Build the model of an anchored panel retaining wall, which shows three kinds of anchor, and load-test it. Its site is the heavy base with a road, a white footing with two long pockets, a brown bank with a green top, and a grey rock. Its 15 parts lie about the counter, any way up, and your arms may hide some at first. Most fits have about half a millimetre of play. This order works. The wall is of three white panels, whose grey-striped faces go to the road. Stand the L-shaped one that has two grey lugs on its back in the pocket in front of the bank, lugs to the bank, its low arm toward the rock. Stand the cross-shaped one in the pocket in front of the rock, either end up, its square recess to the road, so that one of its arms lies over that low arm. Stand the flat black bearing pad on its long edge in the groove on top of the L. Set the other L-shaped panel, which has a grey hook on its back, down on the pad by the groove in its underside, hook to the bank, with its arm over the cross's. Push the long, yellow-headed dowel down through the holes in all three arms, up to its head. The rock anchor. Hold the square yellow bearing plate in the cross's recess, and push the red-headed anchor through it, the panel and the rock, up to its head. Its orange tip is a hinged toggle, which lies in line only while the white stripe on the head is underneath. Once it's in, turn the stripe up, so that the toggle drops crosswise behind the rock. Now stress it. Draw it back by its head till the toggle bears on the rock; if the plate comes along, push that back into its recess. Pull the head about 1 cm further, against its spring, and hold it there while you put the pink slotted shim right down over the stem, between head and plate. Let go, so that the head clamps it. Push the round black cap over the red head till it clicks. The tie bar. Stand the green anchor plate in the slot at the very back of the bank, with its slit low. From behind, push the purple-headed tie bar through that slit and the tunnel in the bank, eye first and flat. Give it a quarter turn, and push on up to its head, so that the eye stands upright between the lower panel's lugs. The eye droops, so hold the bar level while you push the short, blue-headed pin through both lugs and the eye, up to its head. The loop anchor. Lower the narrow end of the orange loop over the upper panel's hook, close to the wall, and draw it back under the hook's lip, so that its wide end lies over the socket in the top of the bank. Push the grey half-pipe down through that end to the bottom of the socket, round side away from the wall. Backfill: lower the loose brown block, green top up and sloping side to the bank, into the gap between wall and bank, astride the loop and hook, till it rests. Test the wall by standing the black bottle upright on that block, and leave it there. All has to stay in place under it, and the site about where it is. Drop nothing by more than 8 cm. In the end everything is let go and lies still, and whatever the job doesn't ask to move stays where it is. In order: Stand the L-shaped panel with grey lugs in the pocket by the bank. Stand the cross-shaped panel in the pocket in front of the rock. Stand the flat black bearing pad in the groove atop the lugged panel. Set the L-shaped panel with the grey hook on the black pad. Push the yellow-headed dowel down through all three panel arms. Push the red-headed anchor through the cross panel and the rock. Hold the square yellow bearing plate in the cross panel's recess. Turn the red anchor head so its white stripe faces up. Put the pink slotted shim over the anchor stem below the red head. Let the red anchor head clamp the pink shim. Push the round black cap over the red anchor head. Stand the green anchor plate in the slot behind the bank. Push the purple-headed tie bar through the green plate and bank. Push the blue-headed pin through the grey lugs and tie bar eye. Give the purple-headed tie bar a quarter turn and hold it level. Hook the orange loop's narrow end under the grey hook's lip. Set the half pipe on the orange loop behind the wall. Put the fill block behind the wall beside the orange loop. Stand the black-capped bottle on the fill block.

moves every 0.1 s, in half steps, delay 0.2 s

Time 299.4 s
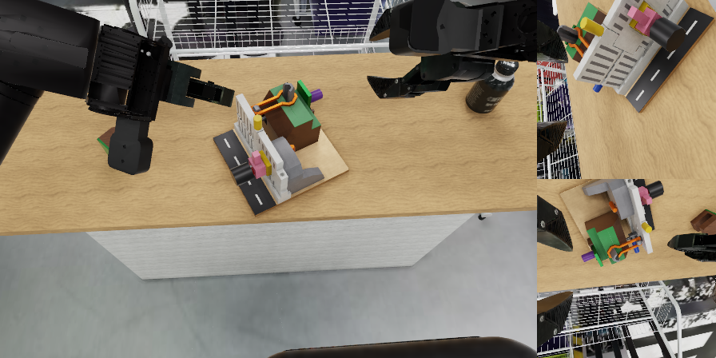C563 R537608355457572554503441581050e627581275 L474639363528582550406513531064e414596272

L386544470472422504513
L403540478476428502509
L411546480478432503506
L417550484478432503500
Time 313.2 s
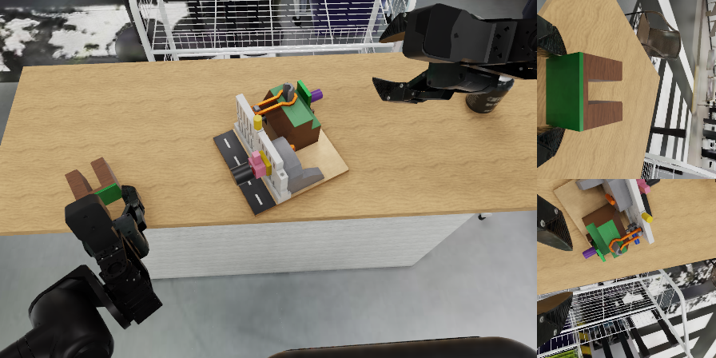C563 R541611356456567560517441579052e630587270 L424668331455541579586499550070e396623219

R573552511502524524509 L578416557539526519490e530540508
R575554513502526524506 L577420551539526519490
R577554515502526524508 L585422546537528520490
R577554515501526522505 L589420542537530522490
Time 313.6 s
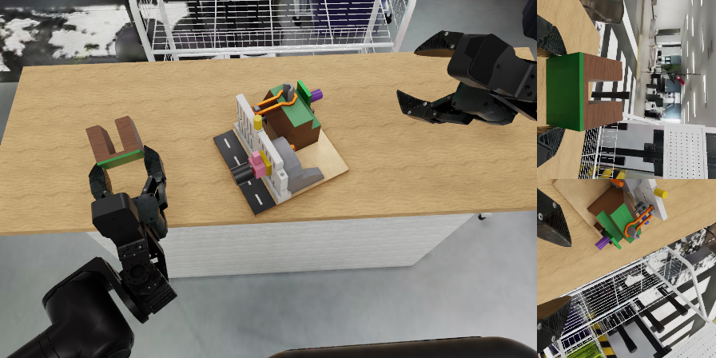C563 R555620358456557570541444572061e638594257 L439649343468510594595498533070e401629222

R579556517501526522507e524498441 L596422534536532524490
R579556517503524522505e520494447 L596424530538530527490
R581560517501524522507 L601428523540532527490e532526530
R581560517501526520506 L603430517540532529490e534522534
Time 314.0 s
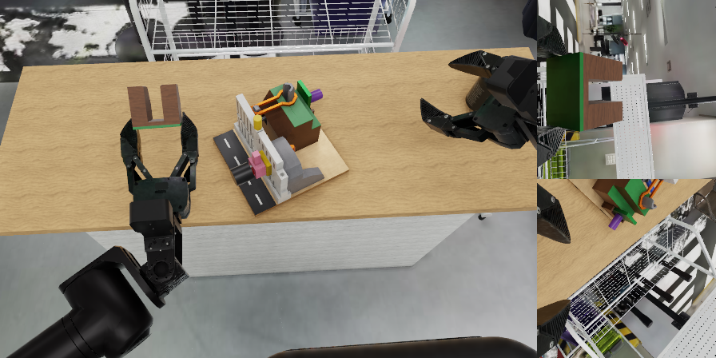C563 R569630362460547578562451561068e644594244 L459631351491479597599510511070e405633228

R581558517503526520508 L598438508540530533490
R579560517501524522506 L598442504542532535490
R579564517501524522507 L596456498540532535490
R579560519503526522505 L592460496542530537490
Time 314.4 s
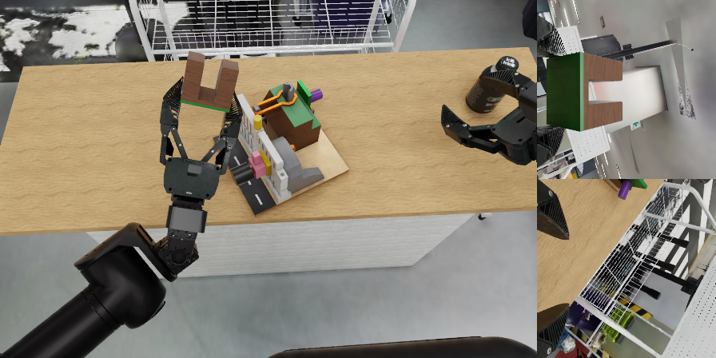C563 R585640366467539586579462548076e646593238 L481615353522452585595532493070e411636236

R575562521501526522506 L587470490542528539490
R577560523501526522500 L581476489540528539490e534486566
R576556527502526524500 L579488487539528541490e537478571
R574558527502526524500 L571492489541526541490
